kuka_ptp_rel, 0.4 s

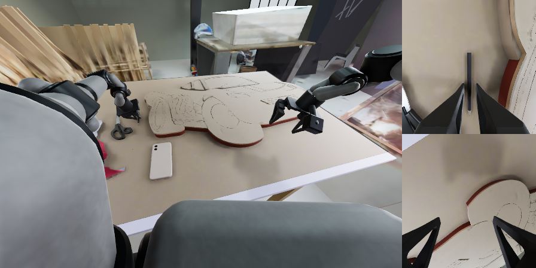R joints -75 75 -68 -100 -19 -59 -53, 420 -237 126, 6 25 -97, 24 94 26, 88. L joints -59 35 -34 -36 74 64 -2, 597 403 14, 34 -10 -94, 29 -93 20, 20. Torso joints 706. Base. Camera 67 61 442, 69 1 -72, 2 -100 1

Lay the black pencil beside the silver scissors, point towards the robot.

R: GRIP(90.0)
L: PTP_REL {A1 -1.90, A2 6.17, A3 -12.82, A4 -6.78, A5 17.96, A6 -0.84, A7 5.56}
L: GRIP(19.9)
